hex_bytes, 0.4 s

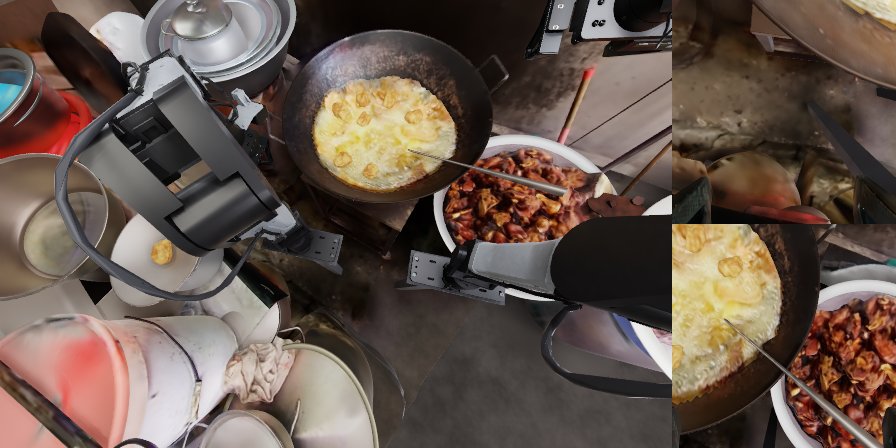R 300 256 326, 6 87 50, 99 0 -13, 98. L -258 447 328, 11 98 19, 91 -2 -41, 70. Camera 798, -12 95 30, 99 12 0

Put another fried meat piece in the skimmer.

8008008007FC7FC8060009AE9788B17E97F58E047C
